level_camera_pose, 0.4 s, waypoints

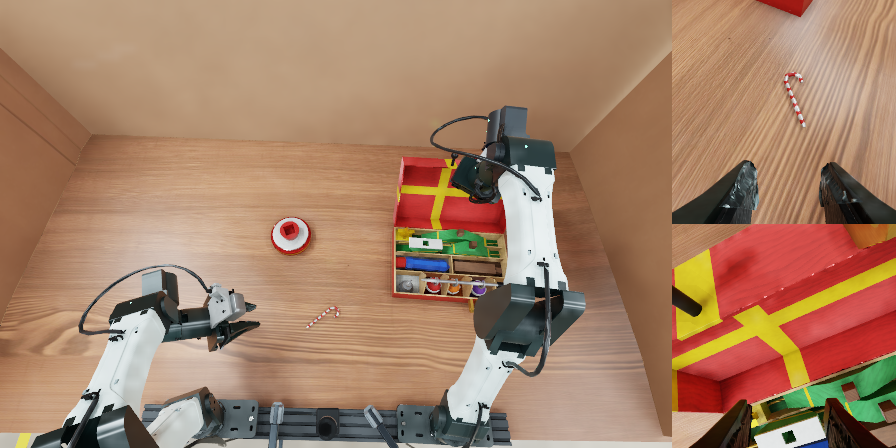R 293 653 423, 1 93 37, 87 17 -47, 37. L -181 727 147, 82 54 21, 32 -12 -94, 27. Camera 862, 0 89 45, 100 1 0
R573663356501593537587517453037 L455682287582554521532488406027

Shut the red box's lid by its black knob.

R568651367504582557600501492038 L455683286583551522526498404027
